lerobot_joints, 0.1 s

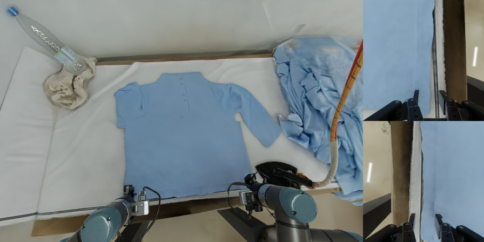R joints 81 -116 153 -127 -90 81, 246 -246 52, 0 0 -100, 100 -1 0, 38. L joints 40 -114 152 -129 -90 -139, 253 243 53, 0 0 -100, -100 2 0, 38. Camera 367 65 782, 28 -8 -96, -10 -99 5
{"right_j1.pos": 80.6, "right_j2.pos": -115.5, "right_j3.pos": 152.9, "right_j4.pos": -127.1, "right_j5.pos": -90.2, "right_j6.pos": 81.4, "right_grip.pos": 44, "left_j1.pos": 39.6, "left_j2.pos": -113.6, "left_j3.pos": 152.2, "left_j4.pos": -128.6, "left_j5.pos": -89.9, "left_j6.pos": -139.3, "left_grip.pos": 44}

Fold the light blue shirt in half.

{"right_j1.pos": 80.7, "right_j2.pos": -115.0, "right_j3.pos": 153.0, "right_j4.pos": -127.7, "right_j5.pos": -90.2, "right_j6.pos": 81.5, "right_grip.pos": 44, "left_j1.pos": 39.6, "left_j2.pos": -113.0, "left_j3.pos": 152.3, "left_j4.pos": -129.2, "left_j5.pos": -90.0, "left_j6.pos": -139.3, "left_grip.pos": 44}
